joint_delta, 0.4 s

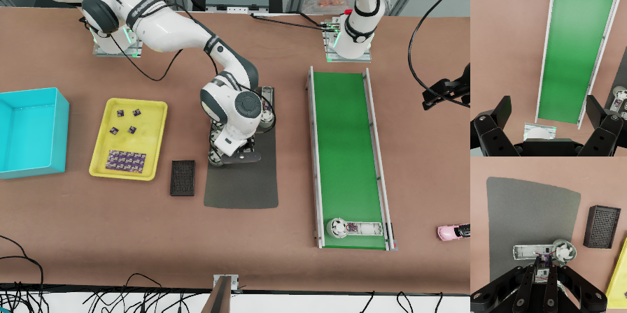R joints 44 59 4 -53 -7 107 42, 534 15 85, -1 -11 -99, 11 -99 10, 25. L joints -2 2 -1 -87 3 86 -11, 551 508 466, -4 5 -100, 12 -99 -6, 88. Camera 885 23 1039, -32 0 -95, -2 100 1

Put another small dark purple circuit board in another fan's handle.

R509518491523492498511475 L500500500500500500500501
